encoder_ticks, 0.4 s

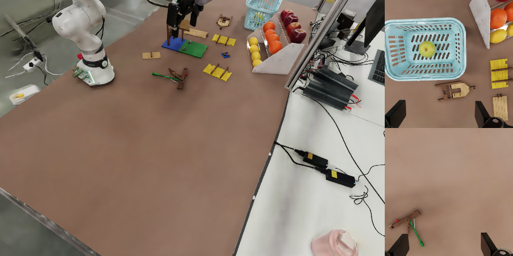R joints 0 3 -4 -84 1 83 6, 543 -558 483, -8 1 -100, -16 -99 1, 89. L joints 1 5 -4 -78 0 80 -3, 553 521 504, -7 0 -100, 1 -100 0, 89. Camera 861 -1141 862, -23 53 -82, 88 47 6
2045,2080,2002,1094,2062,2989,2114,89,2063,2108,2004,1157,2050,2953,2017,89

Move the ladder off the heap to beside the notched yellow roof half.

2058,2014,2014,961,2065,3070,2142,89,2049,2060,1996,1037,2078,3022,1903,89
